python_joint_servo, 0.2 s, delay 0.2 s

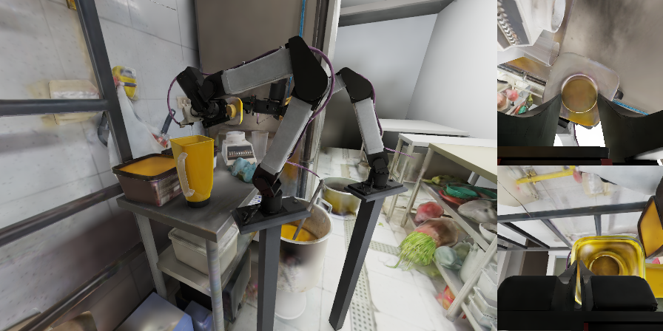R joints 44 114 81 40 -24 103, 339 246 912, 35 93 13, -11 18 -98, 4. L joints 44 67 53 -23 65 -74, 301 289 876, 87 -42 -25, 35 18 92, 51. Camera -411 456 929, 88 -32 -36, -34 -94 0
right.servo_j([0.776, 1.982, 1.419, 0.706, -0.426, 1.802])
right.gripper.move(0.004)
left.servo_j([0.767, 1.174, 0.929, -0.400, 1.135, -1.284])
left.gripper.move(0.051)

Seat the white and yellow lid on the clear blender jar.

right.servo_j([0.777, 1.979, 1.419, 0.697, -0.424, 1.800])
right.gripper.move(0.000)
left.servo_j([0.754, 1.179, 0.936, -0.410, 1.112, -1.295])
left.gripper.move(0.011)
